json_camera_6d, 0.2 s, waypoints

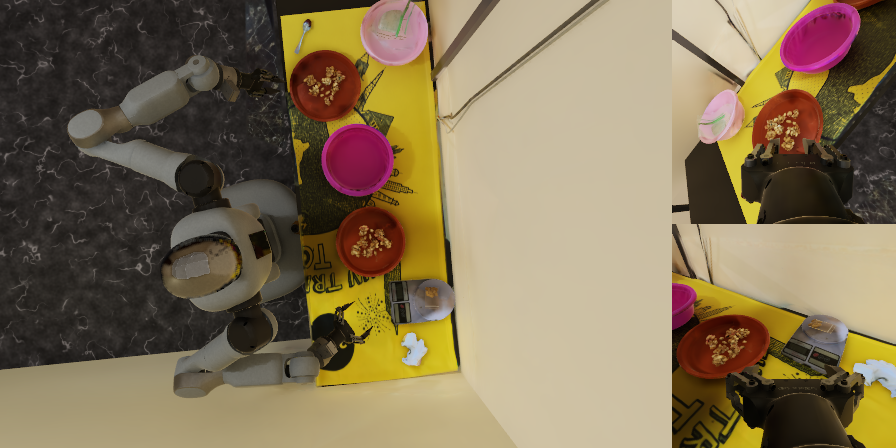R 95 304 1874, 67 -47 58, 58 82 0, 102. L -184 -453 1818, 72 -6 69, -50 66 57, 37. Camera 1994, 0 3 -100
{"right": {"position": [0.095, 0.304, 1.874], "rotation": [0.468, -0.335, -0.818, 0.577, 0.817, -0.005], "gripper": 0.102}, "left": {"position": [-0.184, -0.453, 1.818], "rotation": [0.486, 0.753, -0.443, -0.498, 0.656, 0.567], "gripper": 0.037}}

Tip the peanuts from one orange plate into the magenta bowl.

{"right": {"position": [0.095, 0.304, 1.874], "rotation": [0.468, -0.335, -0.818, 0.577, 0.817, -0.005], "gripper": 0.102}, "left": {"position": [-0.194, -0.450, 1.889], "rotation": [0.300, 0.950, -0.082, -0.677, 0.273, 0.684], "gripper": 0.036}}
